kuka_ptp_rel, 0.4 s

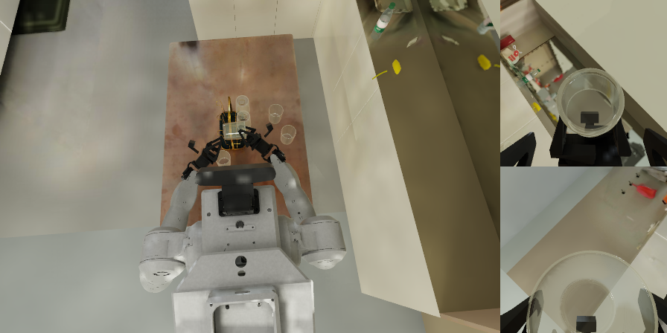R joints 8 -14 16 106 -74 -20 36, 503 -15 334, 53 72 45, 64 1 -77, 79. L joints -15 22 -13 -107 77 16 41, 466 83 303, 56 -70 44, -63 -2 77, 89. Camera -33 -21 1410, 32 -2 -95, -7 -100 -1

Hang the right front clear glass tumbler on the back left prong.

R: GRIP(63.8)
L: PTP_REL {A1 4.21, A2 -2.16, A3 -1.89, A4 0.20, A5 -0.01, A6 0.86, A7 -4.24}
L: GRIP(90.0)
